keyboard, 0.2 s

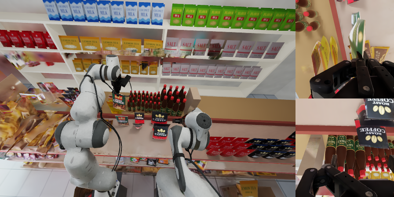R 265 737 425, 2 87 49, -100 1 3, 88. L -230 738 670, -3 99 -10, -26 -10 -96, 4. Camera 1155, 2 76 65, 100 -3 0

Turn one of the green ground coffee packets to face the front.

L> w1 q9 x4
